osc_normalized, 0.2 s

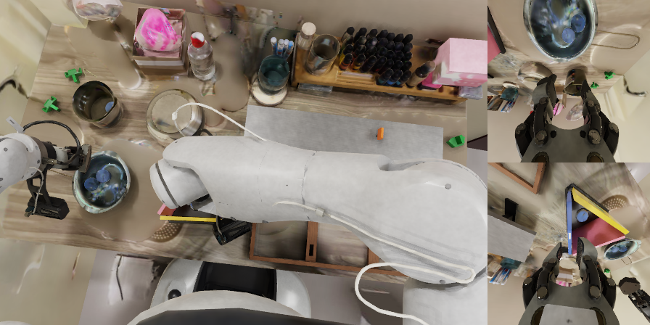R 280 118 168, 0 1 -100, -62 78 0, 27. L 299 418 164, 21 -4 -98, 0 100 -4, 43. Camera 223 24 913, 17 3 -99, 18 -98 0

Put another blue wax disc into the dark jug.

[0.000, 0.000, 0.000, 0.000, 0.000, 0.000, 0.53, -0.015, 0.013, -0.227, 0.007, -0.018, -0.016, 0.27]
